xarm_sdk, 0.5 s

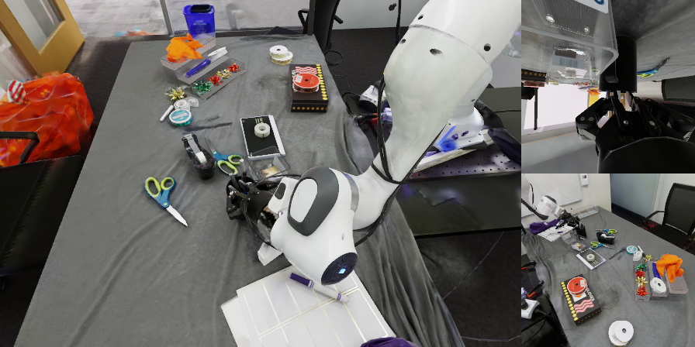R 626 202 114, 44 -78 -43, 87 49 0, 26. Camera 607 599 679, -6 -61 -79, -100 10 0
arm.set_servo_cartesian([625.6, 202.4, 114.3, -179.6, 64.2, 119.9])
arm.set_gripper_position(249)

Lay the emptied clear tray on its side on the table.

arm.set_servo_cartesian([616.2, 214.4, 141.7, -176.9, 63.3, 122.6])
arm.set_gripper_position(250)
